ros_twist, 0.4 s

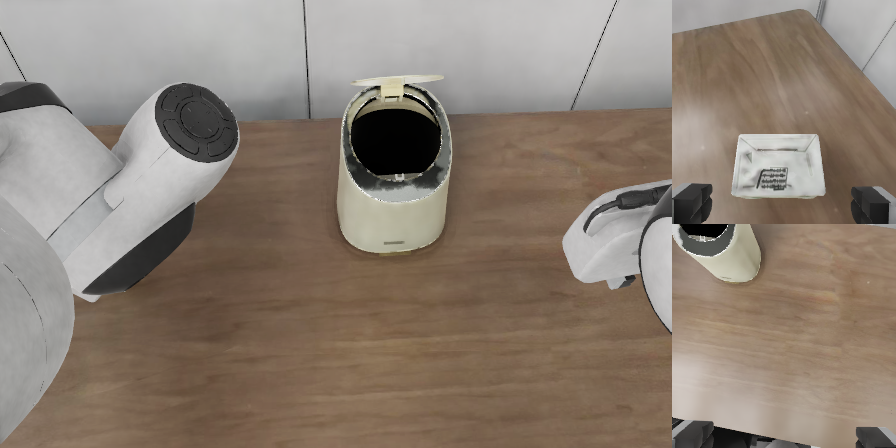R 331 -249 308, 1 0 -100, 3 -100 0, 78. L 554 217 122, 25 42 -87, 86 -51 1, 77. Camera 112 54 838, 49 -8 -87, -17 -99 0

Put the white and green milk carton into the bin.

right_twist: {linear: {x: 0.000, y: 0.000, z: 0.000}, angular: {x: 0.00, y: 0.00, z: 0.00}}
right_gripper: {position: 0.078}
left_twist: {linear: {x: -0.001, y: -0.002, z: 0.001}, angular: {x: 0.00, y: -0.01, z: 0.00}}
left_gripper: {position: 0.078}
